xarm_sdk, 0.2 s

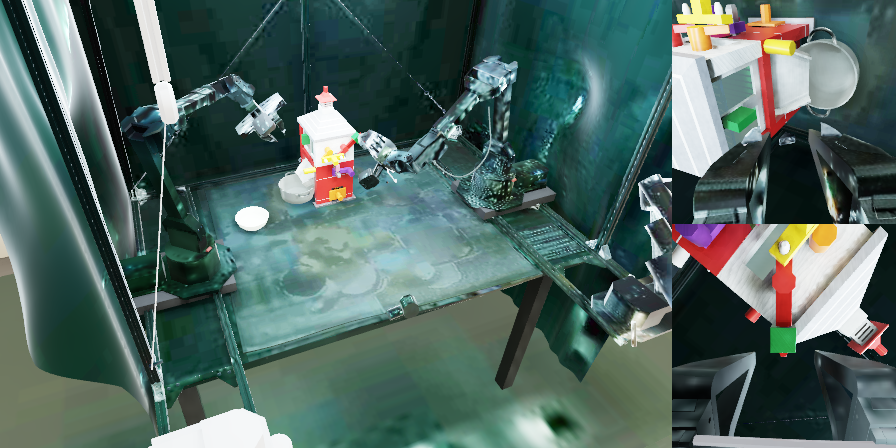R 118 -75 239, 97 19 -17, 1 65 76, 41. L 224 156 256, 2 -55 -84, 1 84 -55, 27. Camera -1021 484 936, 73 -30 -62, -38 -93 0
right.set_servo_cartesian([118.2, -75.4, 239.1, 102.9, 38.9, 109.4])
right.set_gripper_position(633)
left.set_servo_cartesian([224.3, 156.4, 256.3, -146.7, 1.2, -180.0])
left.set_gripper_position(422)

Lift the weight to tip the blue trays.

right.set_servo_cartesian([126.3, -75.7, 237.9, 102.8, 39.0, 109.2])
right.set_gripper_position(644)
left.set_servo_cartesian([223.3, 156.6, 254.5, -146.7, 1.2, -180.0])
left.set_gripper_position(472)
